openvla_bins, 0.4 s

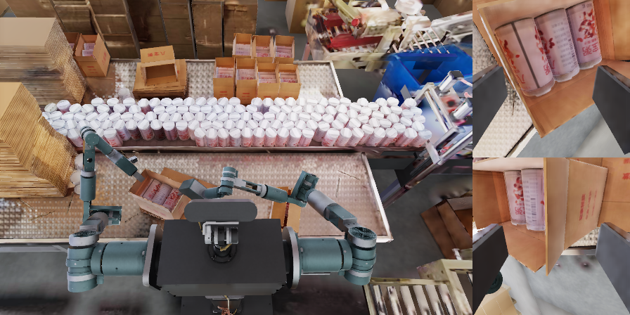R -211 168 1147, -62 18 76, 68 61 41, 60. L -432 80 1183, 41 61 68, 66 31 -68, 60. Camera 1314, 2 -54 -84

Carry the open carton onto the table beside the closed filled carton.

128 128 128 128 128 128 191 111 129 143 115 69 107 191
